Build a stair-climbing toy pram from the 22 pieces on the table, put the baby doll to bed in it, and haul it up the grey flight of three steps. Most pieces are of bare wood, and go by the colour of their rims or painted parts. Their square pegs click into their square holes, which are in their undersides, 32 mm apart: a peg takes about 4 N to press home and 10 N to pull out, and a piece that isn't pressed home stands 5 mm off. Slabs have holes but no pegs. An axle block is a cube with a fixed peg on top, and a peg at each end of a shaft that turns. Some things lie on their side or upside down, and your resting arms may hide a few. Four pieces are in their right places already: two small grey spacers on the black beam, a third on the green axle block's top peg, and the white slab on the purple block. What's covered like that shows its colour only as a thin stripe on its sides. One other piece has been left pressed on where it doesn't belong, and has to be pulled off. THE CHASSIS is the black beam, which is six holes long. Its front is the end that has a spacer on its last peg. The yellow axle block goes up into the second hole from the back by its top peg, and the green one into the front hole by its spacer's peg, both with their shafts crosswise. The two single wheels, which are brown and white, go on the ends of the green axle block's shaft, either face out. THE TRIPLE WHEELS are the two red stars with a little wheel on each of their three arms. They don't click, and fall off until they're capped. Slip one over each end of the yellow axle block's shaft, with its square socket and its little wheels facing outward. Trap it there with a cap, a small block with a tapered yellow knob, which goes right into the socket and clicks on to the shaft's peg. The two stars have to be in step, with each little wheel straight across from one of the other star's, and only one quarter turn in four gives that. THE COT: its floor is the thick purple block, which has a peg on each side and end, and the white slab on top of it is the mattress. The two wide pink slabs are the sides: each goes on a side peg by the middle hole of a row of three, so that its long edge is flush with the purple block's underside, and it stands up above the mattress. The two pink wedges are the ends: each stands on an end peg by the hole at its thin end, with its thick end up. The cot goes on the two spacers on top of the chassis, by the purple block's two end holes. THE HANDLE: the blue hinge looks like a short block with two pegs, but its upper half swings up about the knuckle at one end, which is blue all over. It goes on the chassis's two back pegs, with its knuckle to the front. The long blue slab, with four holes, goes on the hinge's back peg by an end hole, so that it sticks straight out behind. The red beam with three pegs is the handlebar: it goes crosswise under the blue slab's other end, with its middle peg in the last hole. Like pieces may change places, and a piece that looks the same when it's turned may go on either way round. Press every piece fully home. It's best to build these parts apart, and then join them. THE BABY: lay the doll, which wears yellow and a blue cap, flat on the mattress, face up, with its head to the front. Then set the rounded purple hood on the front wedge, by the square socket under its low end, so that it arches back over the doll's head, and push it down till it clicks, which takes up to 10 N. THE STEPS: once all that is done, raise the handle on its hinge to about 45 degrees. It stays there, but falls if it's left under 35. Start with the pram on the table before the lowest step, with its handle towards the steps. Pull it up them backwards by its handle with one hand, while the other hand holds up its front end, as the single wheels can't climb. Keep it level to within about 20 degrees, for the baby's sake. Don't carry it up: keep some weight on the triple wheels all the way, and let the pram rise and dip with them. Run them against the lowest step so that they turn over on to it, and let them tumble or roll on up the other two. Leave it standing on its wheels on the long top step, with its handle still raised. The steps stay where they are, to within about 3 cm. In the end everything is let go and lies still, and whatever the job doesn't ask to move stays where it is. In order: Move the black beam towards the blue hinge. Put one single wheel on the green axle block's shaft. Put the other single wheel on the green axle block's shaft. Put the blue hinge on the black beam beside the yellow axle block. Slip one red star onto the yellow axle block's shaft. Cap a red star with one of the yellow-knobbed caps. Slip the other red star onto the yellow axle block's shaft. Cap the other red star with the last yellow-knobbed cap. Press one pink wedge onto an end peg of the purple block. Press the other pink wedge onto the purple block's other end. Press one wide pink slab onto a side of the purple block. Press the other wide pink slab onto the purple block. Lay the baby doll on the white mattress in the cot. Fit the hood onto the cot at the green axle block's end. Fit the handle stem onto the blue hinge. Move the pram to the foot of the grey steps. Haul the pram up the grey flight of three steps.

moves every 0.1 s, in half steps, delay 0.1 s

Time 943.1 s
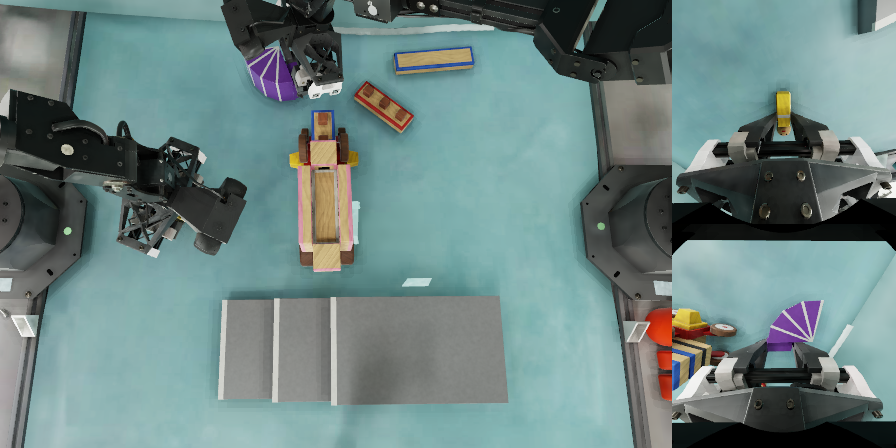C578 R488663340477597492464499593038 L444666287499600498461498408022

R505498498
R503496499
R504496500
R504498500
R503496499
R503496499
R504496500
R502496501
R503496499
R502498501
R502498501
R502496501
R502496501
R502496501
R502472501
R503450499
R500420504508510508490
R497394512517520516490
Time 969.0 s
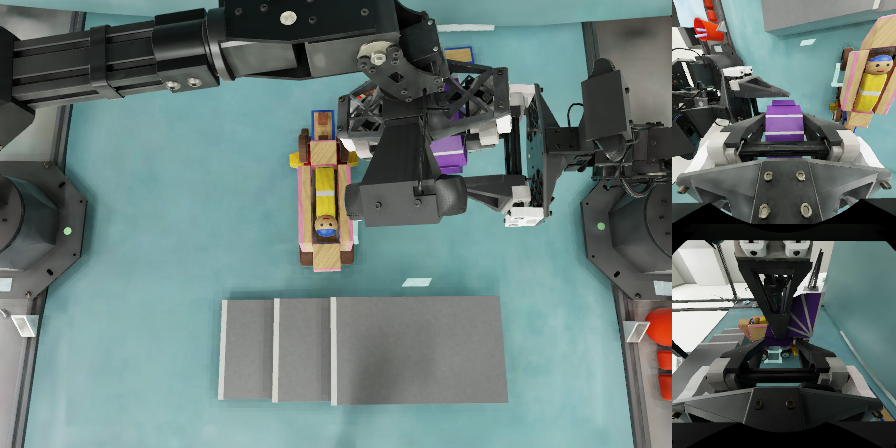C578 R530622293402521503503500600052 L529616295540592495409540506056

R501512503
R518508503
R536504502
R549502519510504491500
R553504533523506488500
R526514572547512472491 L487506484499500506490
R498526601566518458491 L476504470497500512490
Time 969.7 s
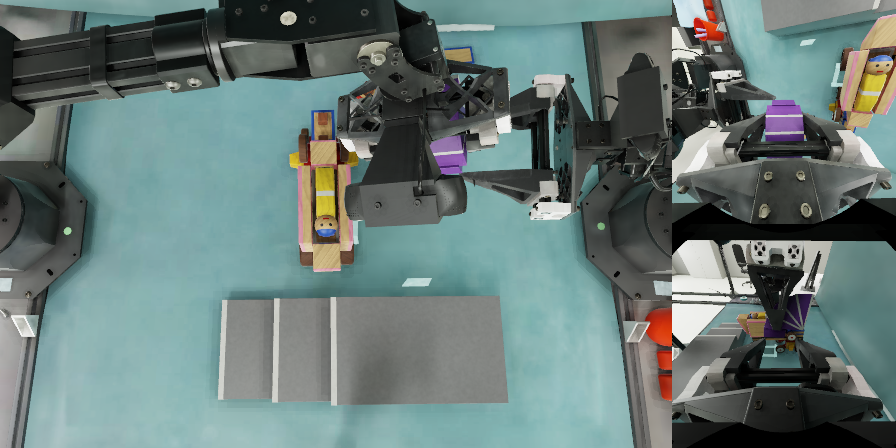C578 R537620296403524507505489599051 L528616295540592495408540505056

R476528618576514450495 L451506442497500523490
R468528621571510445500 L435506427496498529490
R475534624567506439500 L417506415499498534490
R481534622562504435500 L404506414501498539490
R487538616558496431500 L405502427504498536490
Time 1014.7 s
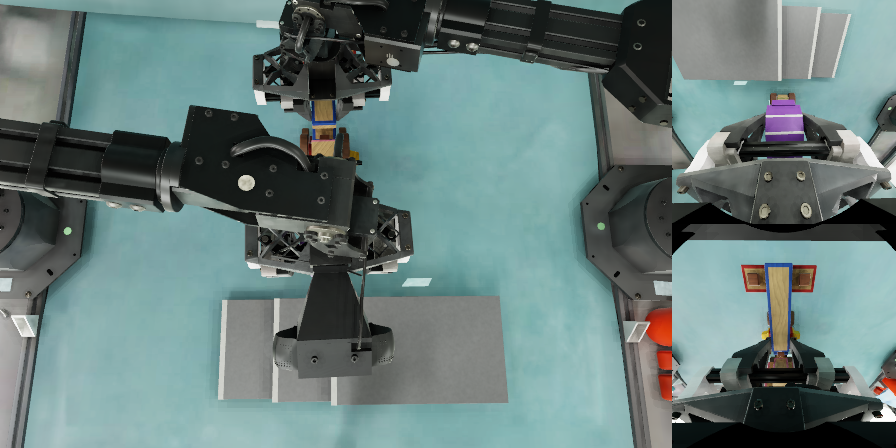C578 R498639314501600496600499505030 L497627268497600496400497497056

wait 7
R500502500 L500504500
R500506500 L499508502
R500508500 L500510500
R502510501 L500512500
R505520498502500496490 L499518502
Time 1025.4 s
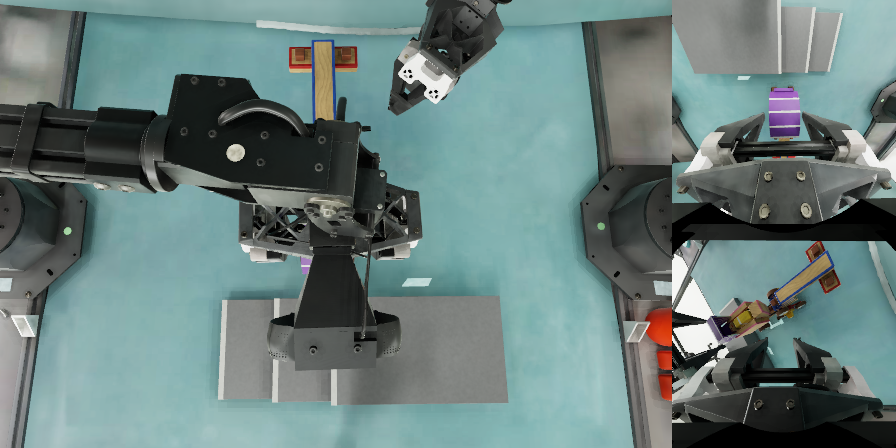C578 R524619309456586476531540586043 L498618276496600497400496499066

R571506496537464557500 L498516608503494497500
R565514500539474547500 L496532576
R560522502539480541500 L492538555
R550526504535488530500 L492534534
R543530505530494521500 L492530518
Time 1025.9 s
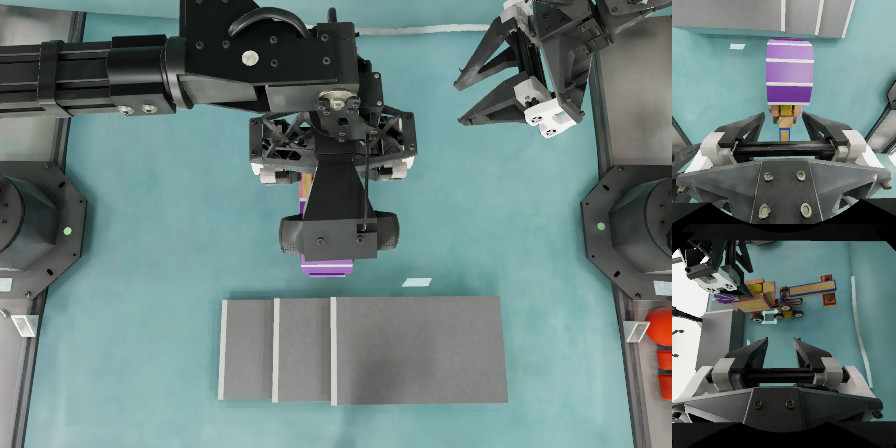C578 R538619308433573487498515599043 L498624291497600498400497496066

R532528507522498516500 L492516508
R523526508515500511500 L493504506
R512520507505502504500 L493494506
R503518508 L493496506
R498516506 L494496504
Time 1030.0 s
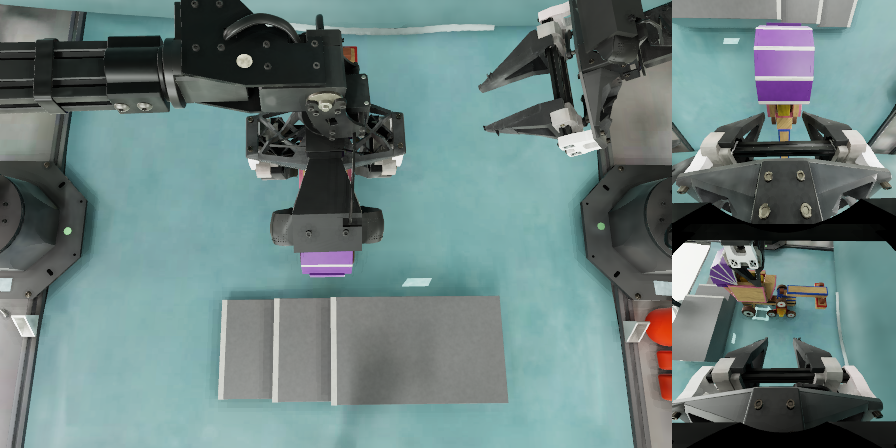C578 R545622308426567497493497600043 L497628294499600500400499499066

R495514507494502498500 L500506496
R495514507494504498500 L501500494
R495514507494502498500 L501502494
R496514505494502498500 L500500496
R496514505493502497500 L500502496
R495514507494504498500 L500502496
R495514507494504498500 L500502496
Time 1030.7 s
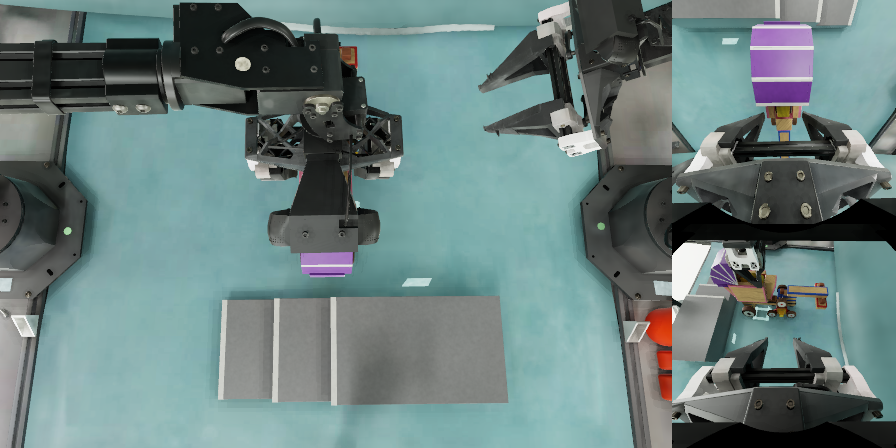C578 R545622308426567497492497600043 L497629294499600500400499500066

R497514507494504498500 L501502494
R498514506494502498500 L501502494
R496514505493502497500 L501502494
R496516505493502497500 L500500496
R495514507494504498500 L500502496
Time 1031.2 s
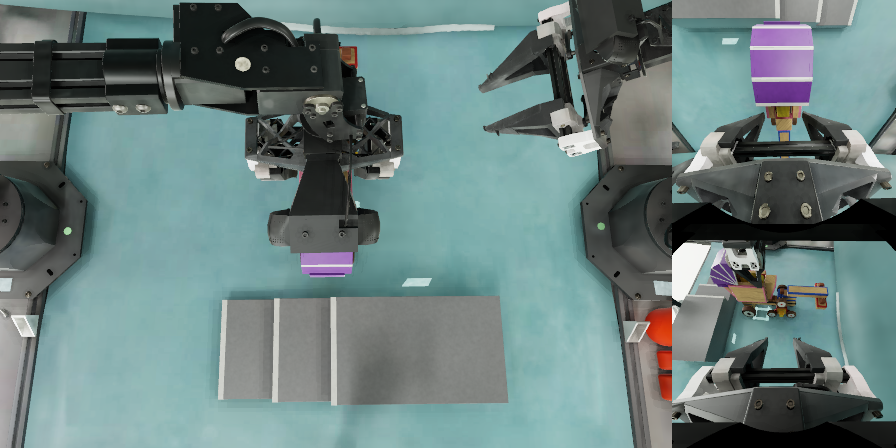C578 R545622308426567497492497600043 L497629294499600500400499500066

R495514507494504498500 L502500494
R495514507494502498500 L500502496
R496514505494502498500 L500502496
R496514505494502498500 L501502494
R495514507494504498500 L502504496
R496514505493502497500 L502508494
R496514505494502498500 L500514496
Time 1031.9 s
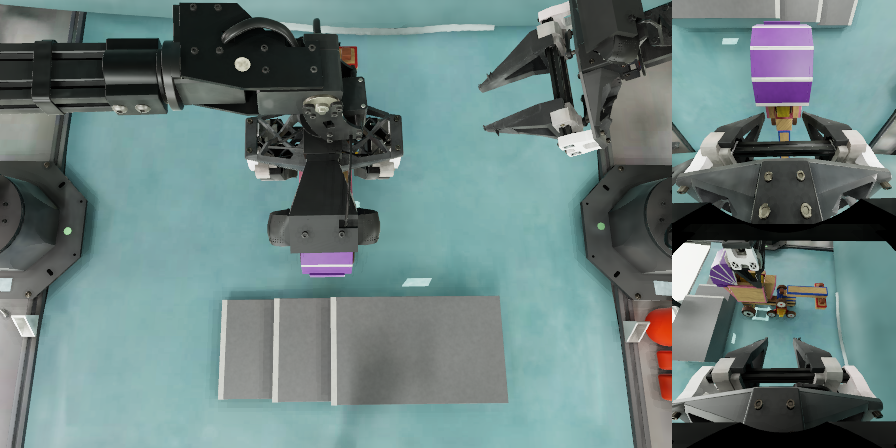C578 R545622308426567497493496600043 L497629294499600500400499500066

R495512507494502498500 L501516494
R495514507494504498500 L500520496
R497514507494504498500 L502522494
R495514507494502498500 L501526494
R495514507494502498500 L500528496
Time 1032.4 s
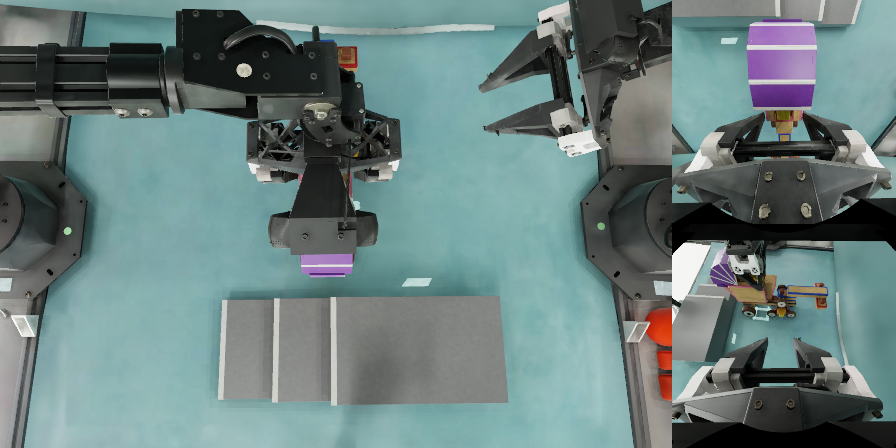C578 R545622308426567497493497600043 L497631294500600500400500500066

R497514507494504498500 L501530494
R497514507494504498500 L501530494
R495514507494502498500 L500528496
R495516507494502498500 L500528496
R497514507494504498500 L500524496
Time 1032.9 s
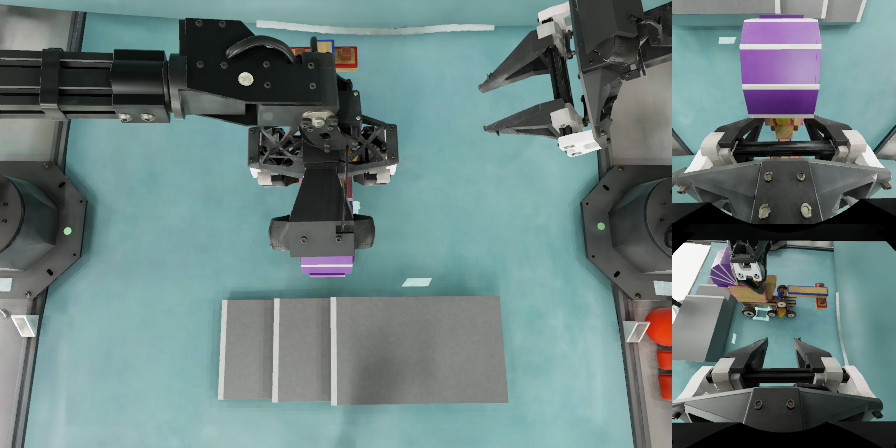C578 R545622308426567497492496600043 L497634294501600500400501500066

R497514507493504497500 L500520496
R495514507494504498500 L500520496
R497514507494504498500 L500518496
R497514507494504498500 L500518496
R498514506494502498500 L501518494
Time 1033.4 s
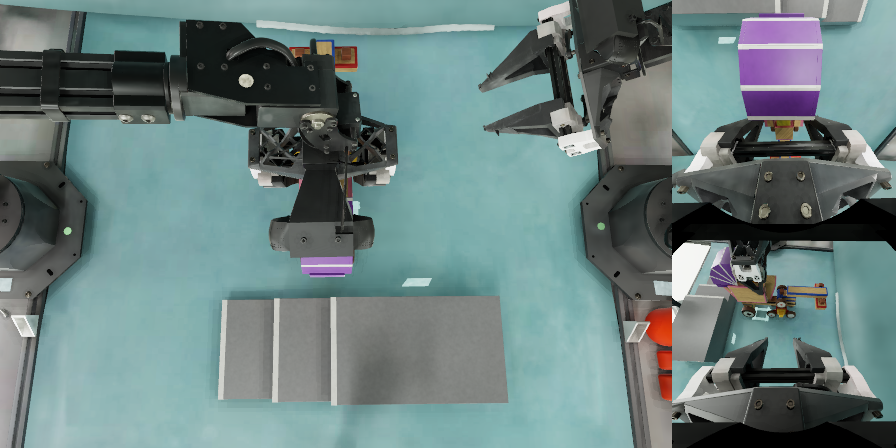C578 R545622308426567497492496600043 L497635294501600500400501500066

R498516506493502497500 L501520494
R498514506493502497500 L501518494
R495514507494504498500 L500518496
R494516508494504498500 L501518494
R496514509494504498500 L500518496
R497516507495504496500 L501518494
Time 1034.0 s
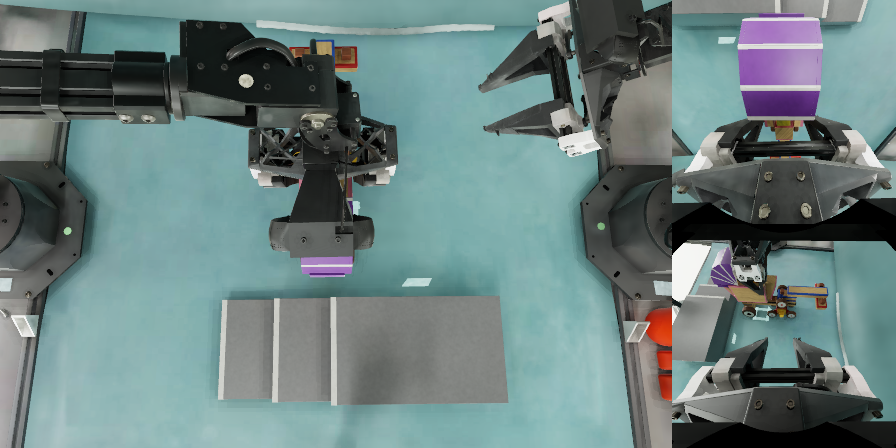C578 R545622308426567497492497600043 L497635294501600500400501500066

R497516507494504498500 L500518496
R495514507494502498500 L501518494
R496514505494502498500 L500518496
R496514505494502498500 L500518496
R496514505494502498500 L501518494
R495514507494502498500 L501518494
R496514505494502498500 L501518494
R495514507494504498500 L500518496
R495514507494504498500 L501520494
R496516505494502498500 L501520494
R496514505494502498500 L500522496
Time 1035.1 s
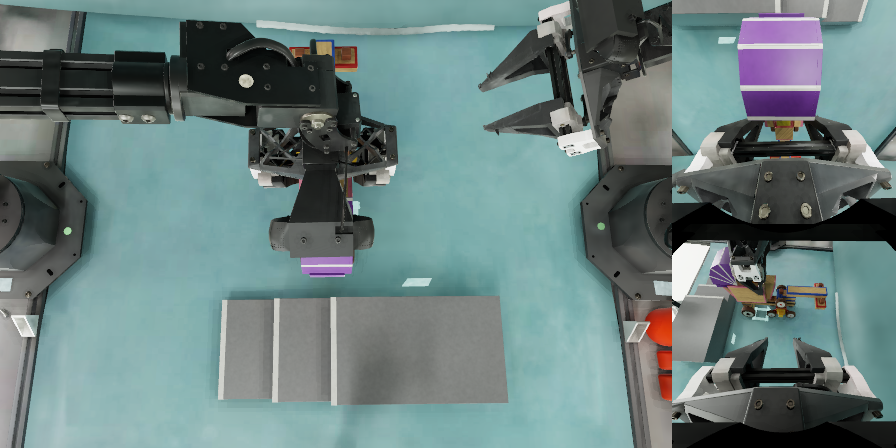C578 R545622308426567497493496600043 L497635294501600500400501500066

R496514505493502497500 L500520496
R496516505493502497500 L500522496499502506500
R495514507494502498500 L500520496499502506500
R495514507494502498500 L500520496
R497514507494504498500 L502516494
R497514507494504498500 L502516494
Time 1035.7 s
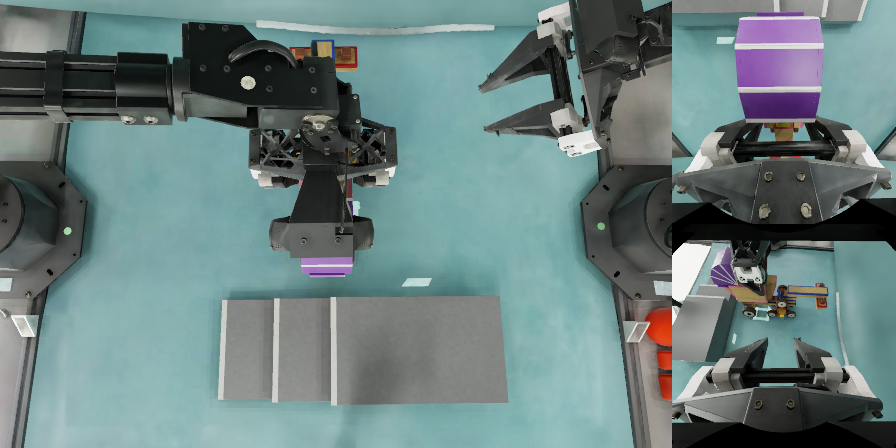C578 R545622308426567497493497600043 L497636294500600500400500500066

R497514507494504498500 L502516496
R495514507495502496500 L502514496
R497514507494502498500 L502514496
R498510506 L501516494
R497510507 L502516494
R496510505 L502516496
R496510505 L502514494
R498510506 L503510497
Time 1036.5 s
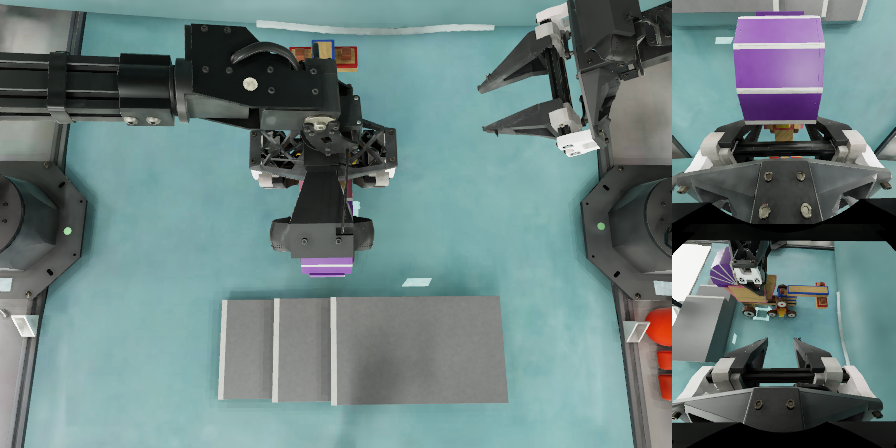C578 R545622308426567496493498600043 L497637294500600500400500500066

R498510506 L502506494
R498510506 L503504497
R498510506 L502502494
R497510503 L502502494
R497510503 L503502497
R498510506 L504504495
R498510506 L502504496
R498510506 L502504496
R498508506 L502502494
R498510506 L502502496
R498510506 L502502496
R496510505 L502502496
R498508506 L503502497
R498510506 L502502496
R498510506 L502504496
R496508505 L503502497
R498510506 L502504496
R498510506 L503502497
R498508506
R497510503 L503502497
R497510503 L501504498
R497510507 L503502497
R497510507
R497508507
R498510506 L503500499500500500460
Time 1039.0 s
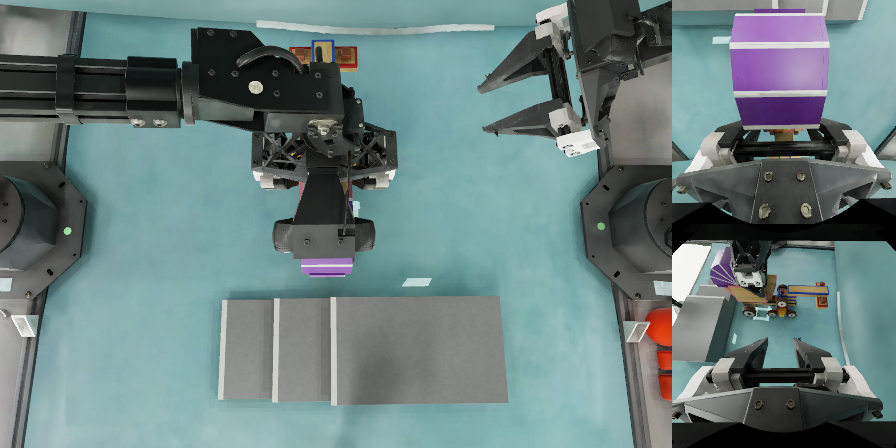C578 R545622308426567496493498600043 L497638294499600500400499500066

R498510506 L501502498500500500460
R498508506 L502502496500500500460
R496508505 L501502498500500500460
R498508506 L501502498500500500460
R498510506
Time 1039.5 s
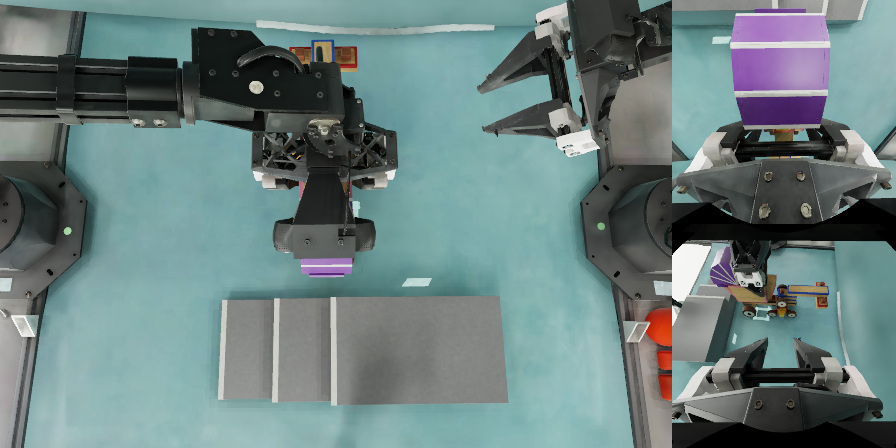C578 R545622308426567496493498600043 L497638294498600500400498500063

R498508506
R498508506
R498510506
R498512506
R498510506
R496510505
R496510505
R498508506
R498508506
R497510507
R498510506
R498510506
R497510503
R496508505
R498510506
R498510506
R498510506
R498510504 L501484498
R498508506 L499470497
R496508505 L496444494500504500490
R496510505 L490418493501508498490
R498508506 L463418484500522496490
R498510506 L437420475501534494490
R498508506 L415428470501540492490
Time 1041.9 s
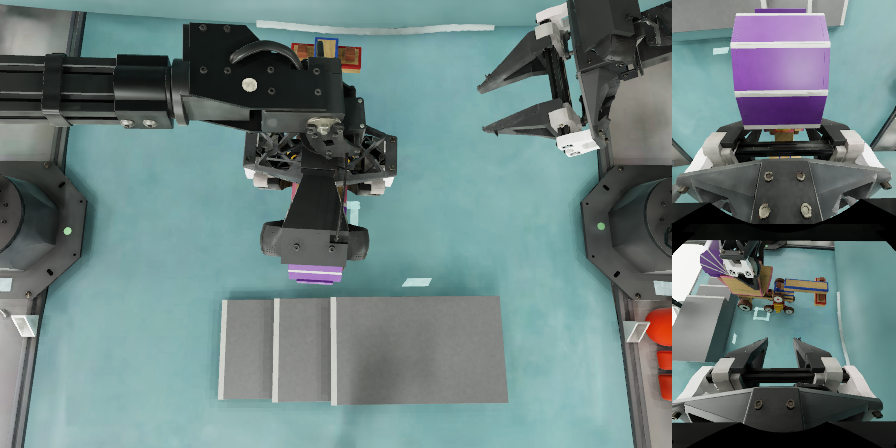C578 R545622308426567496493498600043 L494631291496600500401496509063

R496508505 L405442468501542494490
R496508505 L401456471500542496490
R496508505 L402466476500542496490
R498508506 L400474479502542496490
R497508507 L399480481502542496490
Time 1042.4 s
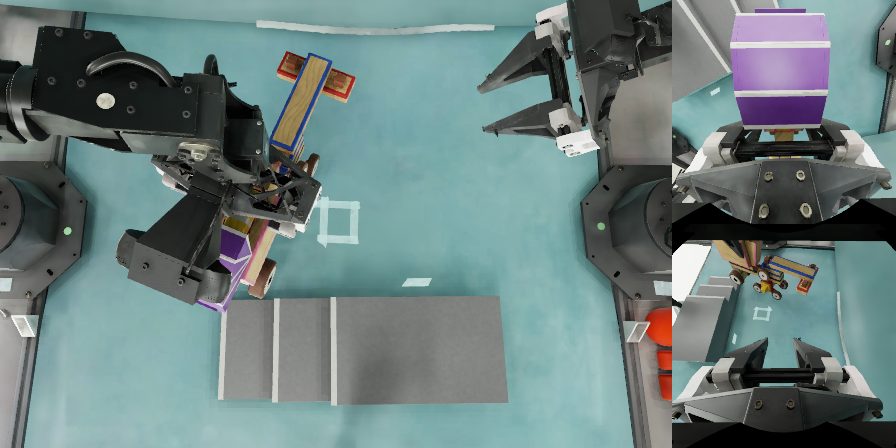C578 R545622308426567496493498600043 L475624283497600500409497542063

R498506506 L399488477502544496490
R498506504 L400496475502544496490
R485512500499504497500 L409498463501546498490
R470518498501508498500 L416500453501548498490
R449528487503510499500 L426498440501548498490
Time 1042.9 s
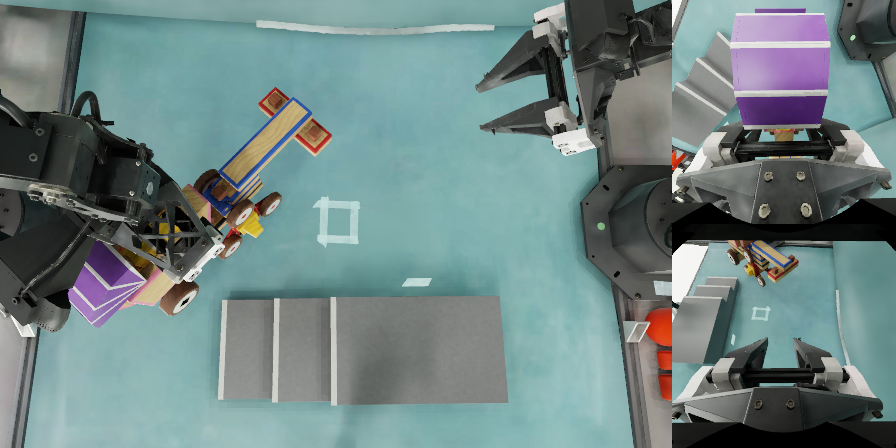C578 R543624309426568498496498600043 L455624274499600501433499574063

R435534479504512500500 L429498433502548501490
R425540462506512502493 L430496433502550501490
R420538453508512508493 L430498435502550501490
R422530434510510513495 L425498442502550501490
R425526425510510517500 L421500445504550502490
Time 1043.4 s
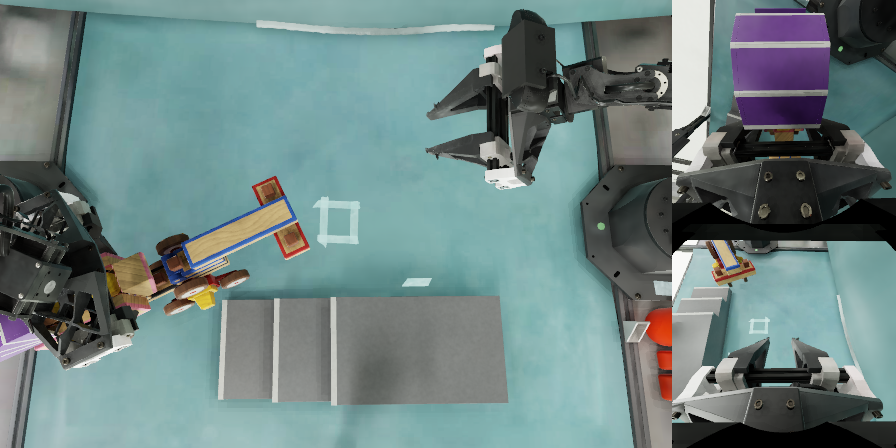C578 R529629302424565507505495600038 L443624259501600500462500593063

R433514408510504524500 L422504447504550502490
R438506400508500527500 L426510449504550502490
R453498391506496531500 L458524450504536502490
R462492386505492535500 L491534450504520502490
R478488382500490535500 L514540462504506502490
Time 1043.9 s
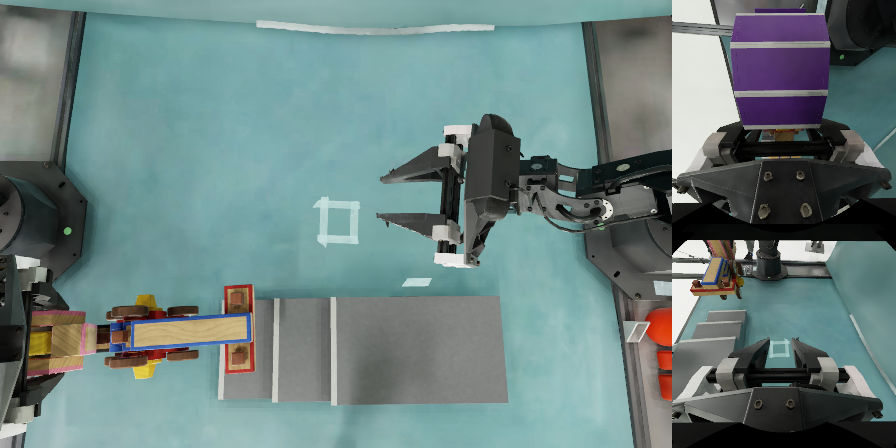C578 R514630278412545511509493599037 L430627243501600500498500600063

R486482379498488536500 L516540472
R488486380497486533500 L512534488
R488488380495484533500 L507530499
R466504392496488524500 L499524506
R443516404498492519500 L501520509
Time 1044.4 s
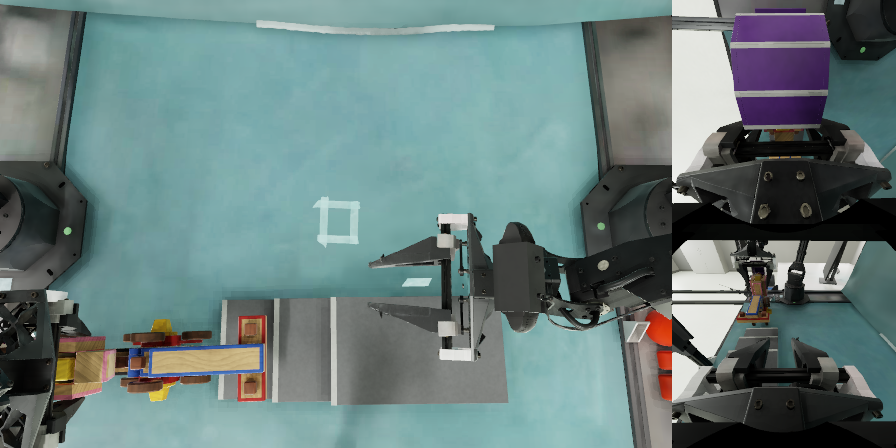C578 R510628253403525501501498600037 L432634239501600500498500600063

R433530424500496511500 L501518509
R433536437499496506500 L498520510
R441530455 L498518510
R445524466 L498516510
R455510479 L498512510
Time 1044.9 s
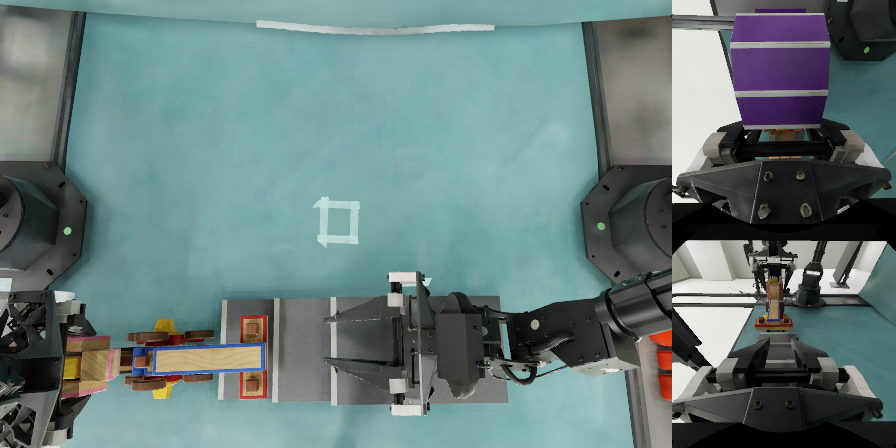C578 R497638241403522500499498600037 L432636239501600500498500600063

R461498490 L500508511
R473492497 L500508511
R484490502 L499506508
R492488499 L501506509
R494488499 L498506510
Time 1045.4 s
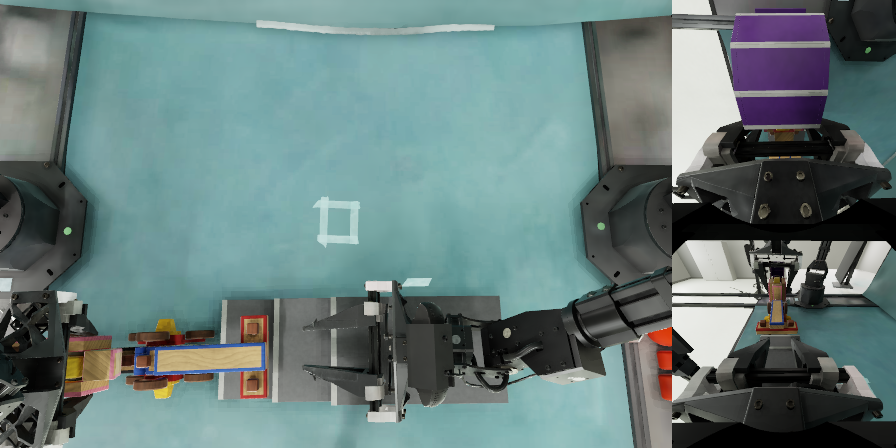C578 R493639240402522499499498600037 L432637239501600500498500600063

R494488498 L500504511
R494488498 L500504511
R494490499 L498504510
R494492499 L498504510
R496492500 L500504511
R496492500 L500504511
R496492498 L500504511
R496492500 L500504511
R496492500 L500504511
R496490498 L498504510
R497494501 L500504511
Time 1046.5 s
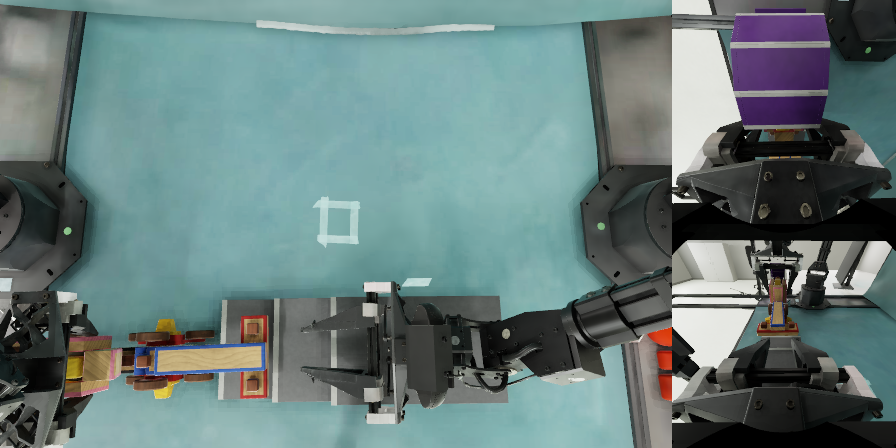C578 R492638239402521499498498600037 L432637239501600500498500600063

R498494499 L500504511
L500504511
L500504511
L500504511
R492498499 L500506511
R486500498 L498508510
R476502496500498500500 L501506509
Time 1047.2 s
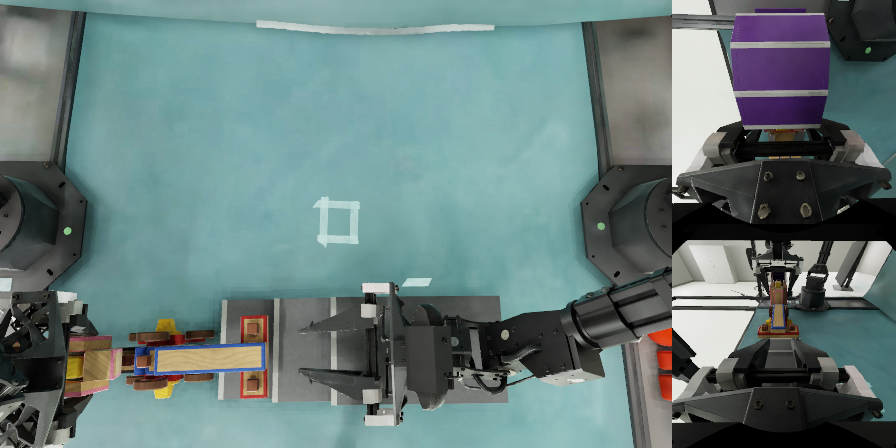C578 R491637239402519499498498600037 L432637239501600500498500600063

R472510495501496498500 L500508511
R470510494499494497500 L500506511
R470510494 L498506510
R476508496 L500506511
R481508498500496500500 L498506510
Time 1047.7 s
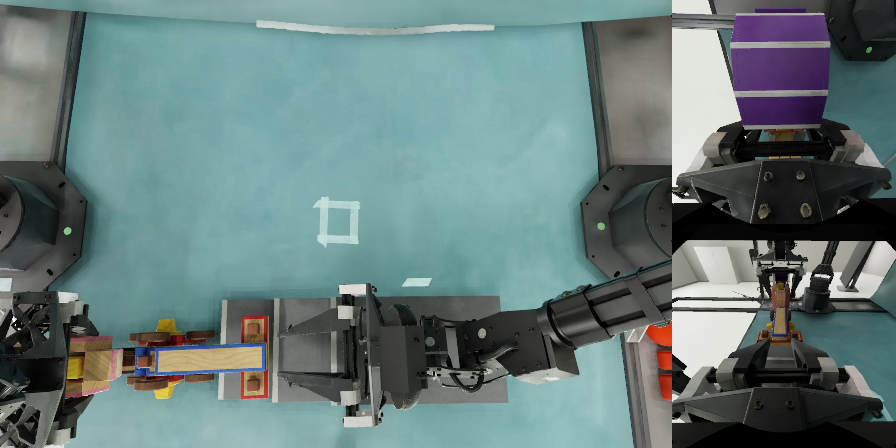C578 R484638238402520496496499600037 L432637239501600500498500600063

R491504496 L498506510
R496504498 L500506511
R499504497 L498506510
R501504498 L498506510
R500504500 L498506510
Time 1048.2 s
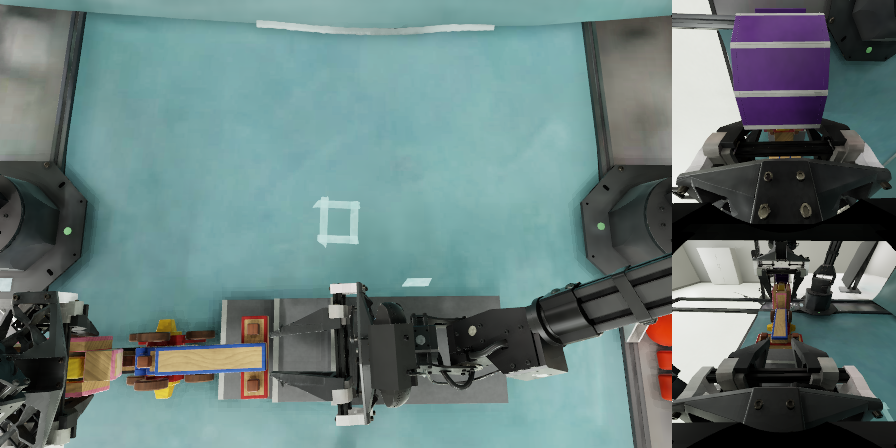C578 R483638238402519495494499600037 L432637239501600500498500600063

R501506498 L498506510
L499506513
R500504500 L498506510
R501504498 L497506512
R501504498 L498506510
L497508512
L498506510
L498506510
L498506510
L498506510
L498506510
L498506510
L499506508
L499506508
L499506508
L497504507
L499506508
L499506506
L499504506
L499506508
L499506508
L499506508
R496502500 L499506508
R491504501 L499504508
R486502498 L497506507
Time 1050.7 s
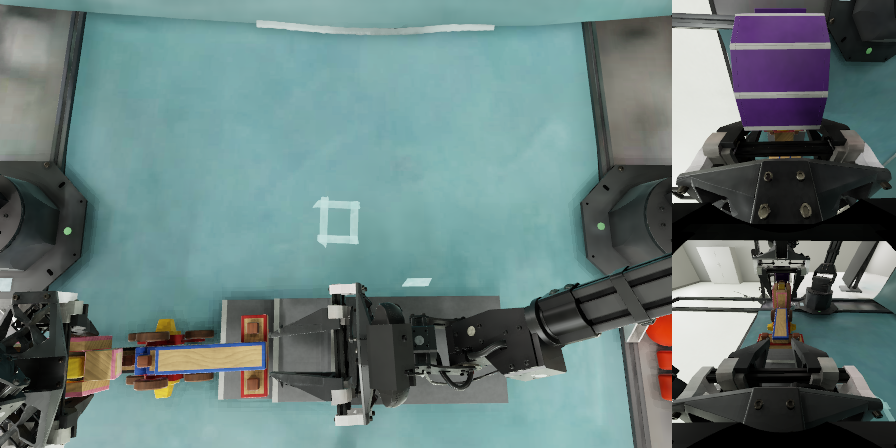C578 R483638238402520495494499600037 L432637239501600500498500600063

R483504499 L499506506
R482506501 L499504506
R482504501 L499504508
R483504499 L499504508
R485502500 L499506508
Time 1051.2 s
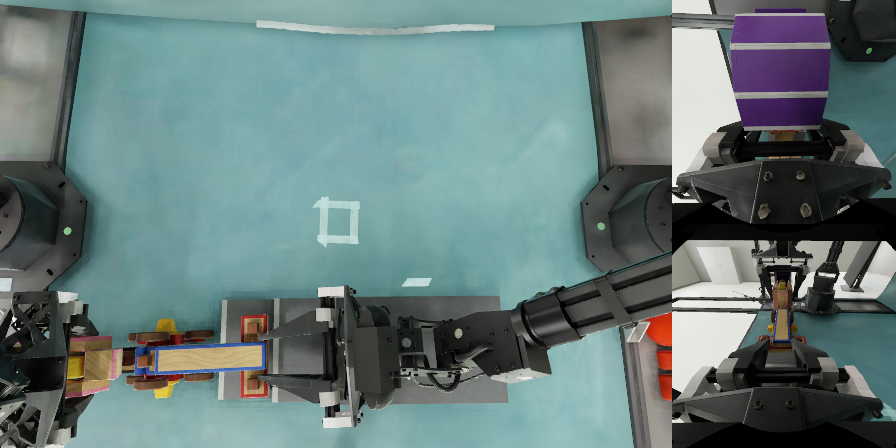C578 R479639237402520495494499600037 L432637239501600500498500600063

R487502499 L499506508
R491502501504500502500 L499506508
R496502500 L499506508
L499504506
L499504506
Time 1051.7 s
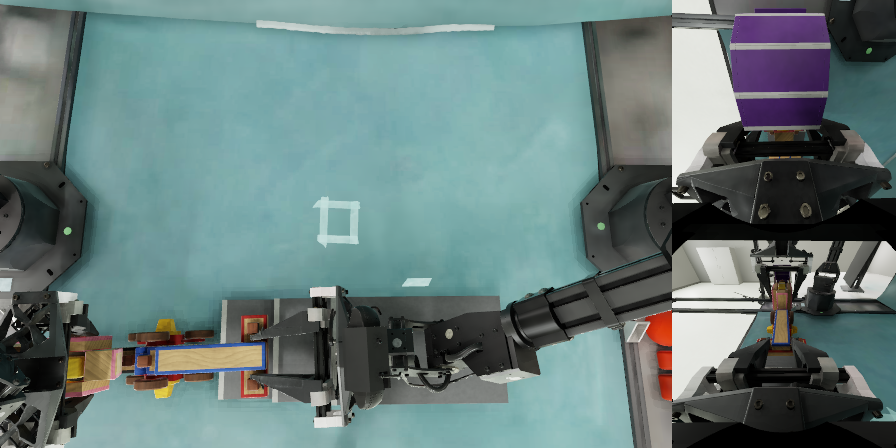C578 R477640237402519495494499600037 L432637239501600500498500600063

L499506508
L499506506
L499506508
L499506508
L499504508
L497506507
L499506508
L499504508
L499506508
L497506507
L499506508
L499504506
L497506507
L499506508
L499506508
L499506508
L499504506
R500500500498500499463 L499504506
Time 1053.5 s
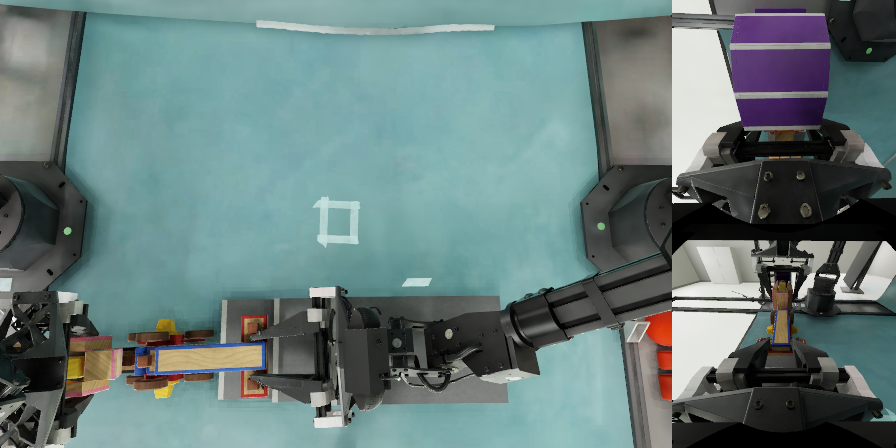C578 R477640237402519495494498600037 L432637239501600500498500600063

R501502498501500498463 L499504506
R500502500500500500470 L499506508
R500500500498500499470 L499506508
R499500502498500499470 L499504506
L499506508
L499504506
L499504506
L499506508
L499506508
L499504506
L501504507
L501504509
L501504507
L499504506
L499506508
L499506508
L501504507
L499504506
R500494500502500496490 L499506508
R498488499501500494490 L501504507
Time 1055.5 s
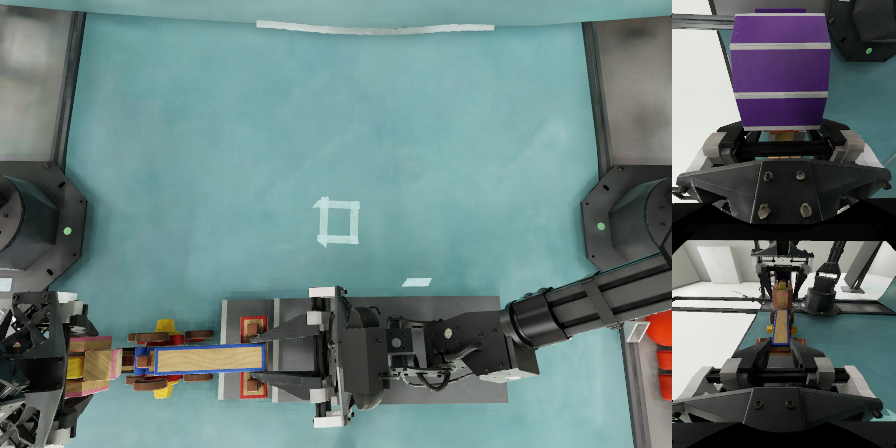C578 R477640237402520494494498600030 L432638239501600500498500600063

R496480498501500487490 L501506509
R496474498502500486490 L499504506
R493468497501500483490 L499506508
R491462496502498481490 L499506508
R490464498502498481490 L501504509
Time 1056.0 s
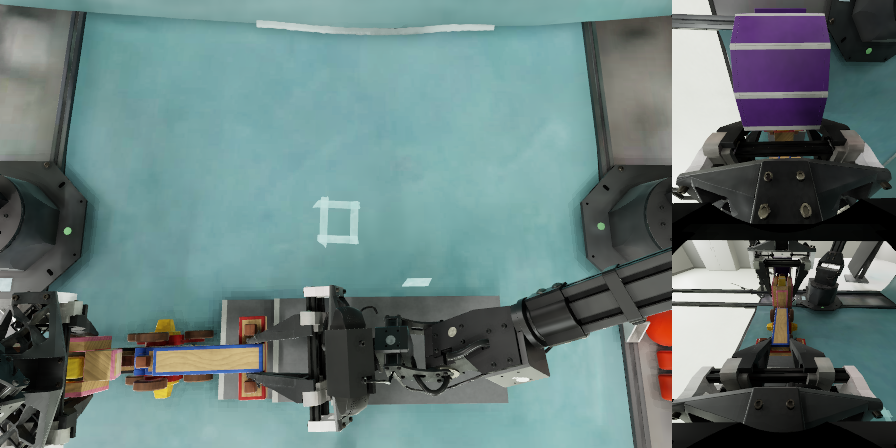C578 R477637237405532495494499600031 L432638239501600500498500600063

R490464498500500480490 L501504507
R490466498500500485490 L501504507
R490470498497500486490 L501504507
R488472497498500488490 L501504509
R488472497498500488490 L502504510
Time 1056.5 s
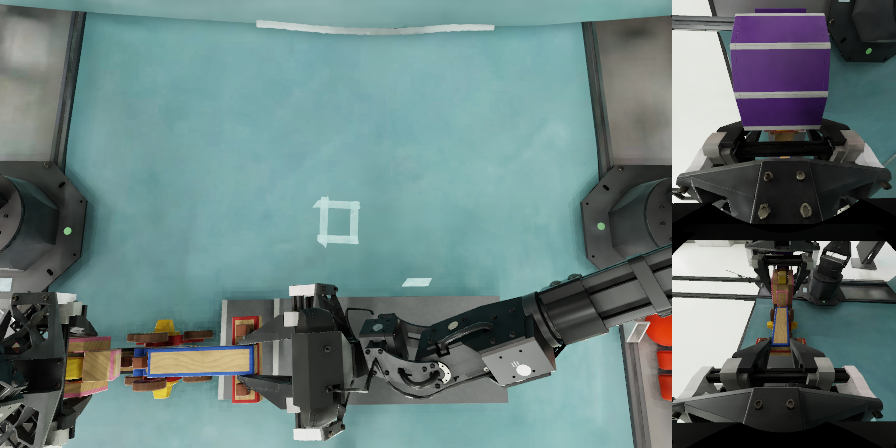C578 R475633237412547495493499600030 L432638239501600500498500600063

R491474496498500490490 L501504509
R491474496497500492490 L502504510
R490474498499500493490 L503504508
R488474502499502491490 L503504508
R489480500500502489490 L502506510
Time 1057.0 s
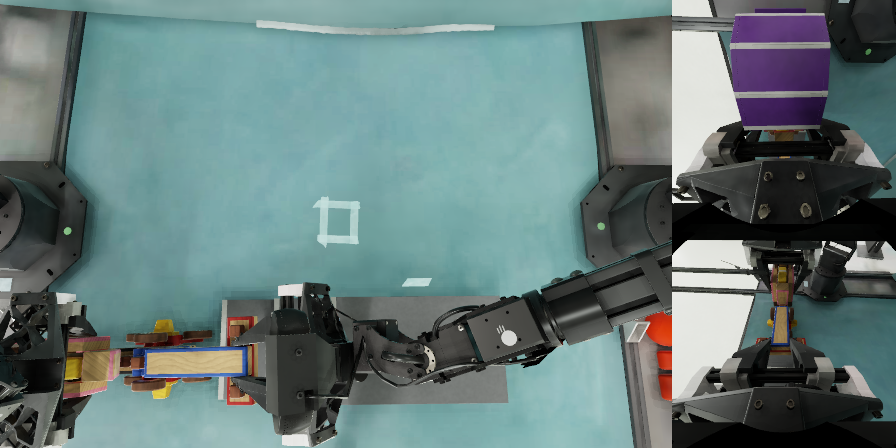C578 R474630237417555495493498600030 L432638239501600500499500600063

R487488499498502488490 L505504509
R486486496497500486490 L503504508
R484486497500500485490 L503504508
R482482497499500482490 L503504508
R479484498500500480490 L503504508
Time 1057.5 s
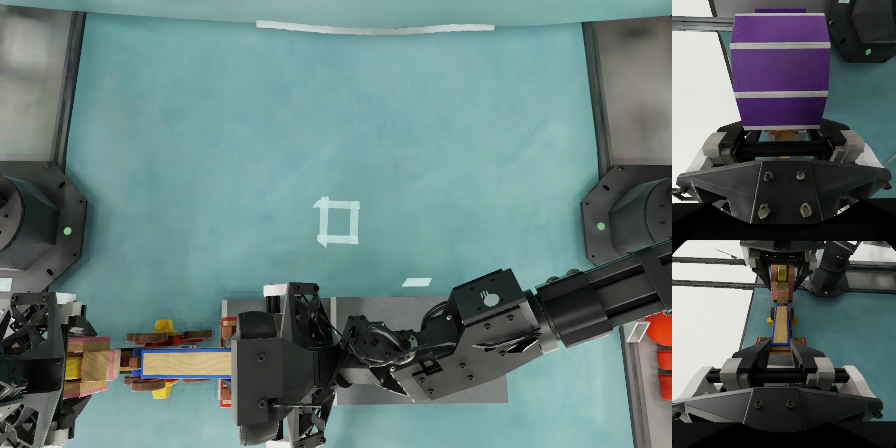C578 R473627237424564496493498600030 L432638239501600500498500600063

R478484495498500480490 L502506510
R478484495499498478490 L503504508
R476484494500498478490 L505504509
R476488494500498478490 L504504510
R479488493501498483490 L505504509
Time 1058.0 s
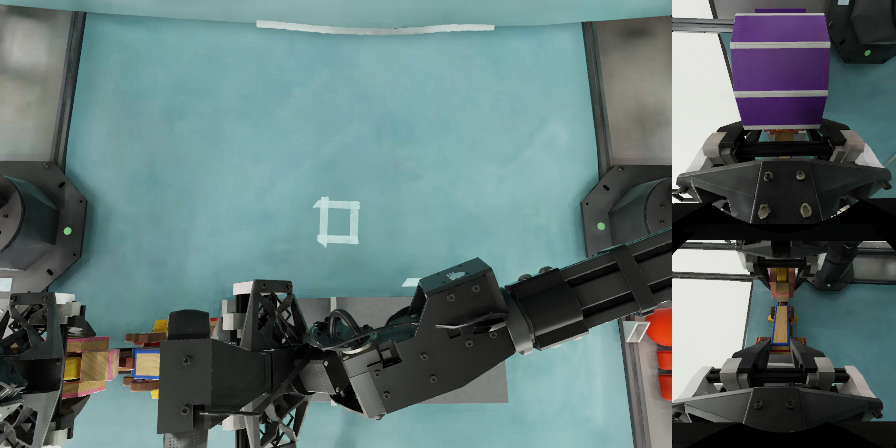C578 R469622236436577496494500600030 L431638239500600500499500600063

R479490493502496486490 L505504509
R481496494503496488490 L505504509
R483498495502496490490 L505504509
R485500494501496492490 L507504509
R485502494501496492490 L507504509
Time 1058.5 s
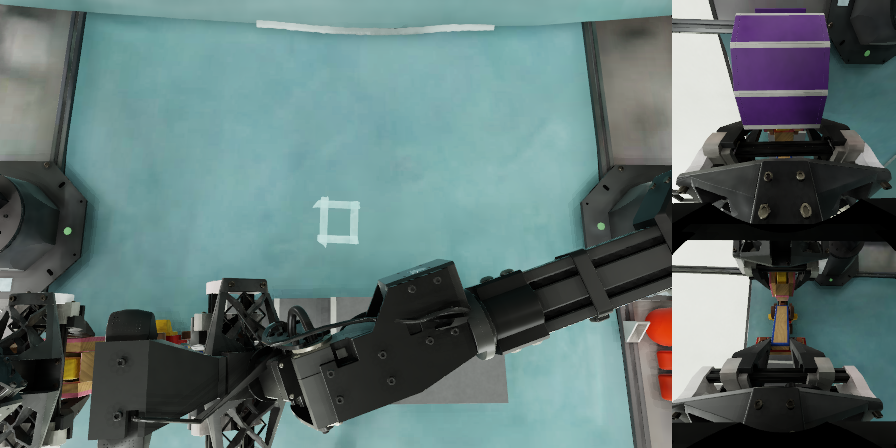C578 R467620236443582496494501600030 L431638239500600501499499600063

R488504493502496494490 L505504509
R490506493 L506506511
R492508494 L507504509
R492506494 L508504508
R492508494 L507504509
